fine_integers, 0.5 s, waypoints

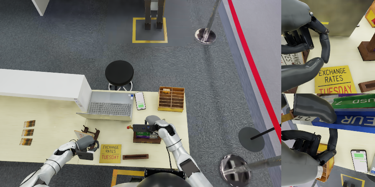R 453 30 207, -15 30 -94, 99 0 -16, 7, tips 64 101 103, 63 113 139, 46 91 76, 21 106 83, 1 113 79. L 293 324 207, -20 -59 -78, -91 41 -7, 0, tips 58 -117 75, 55 -127 120, 32 -104 59, 13 -114 66, -8 -116 61. Camera 71 36 1385, 47 3 -88, 6 -100 0
45288,2967,20652,-20075,-19605,-1491,698,6406,10068,10317,6280,11316,13911,4577,9056,7562,2072,10578,8315,106,11331,7876,29319,32418,20743,13630,-21700,5607,0,5802,-11689,7510,5482,-12709,11994,3189,-10364,5912,1293,-11374,6610,-834,-11558,6106

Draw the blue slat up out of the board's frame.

45793,3181,23643,-19998,-19623,-1628,0,6420,10050,10386,6281,11318,13912,4577,9057,7562,2072,10579,8315,106,11331,7876,29319,32401,20749,13621,-21702,5600,0,5800,-11690,7585,5471,-12654,11963,3189,-10364,5912,1293,-11374,6610,-834,-11558,6106
